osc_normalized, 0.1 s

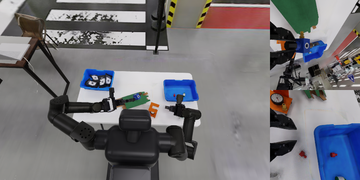R 403 -302 62, 46 20 -86, -6 -96 -26, 32. L 402 23 203, 42 -80 -42, -25 -55 80, 25. Camera -150 -28 1323, 50 3 -86, 5 -100 -1

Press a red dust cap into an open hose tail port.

[0.009, -0.028, 0.001, -0.010, 0.043, -0.104, 0.38, 0.000, 0.000, 0.000, 0.000, 0.000, 0.000, 1.00]
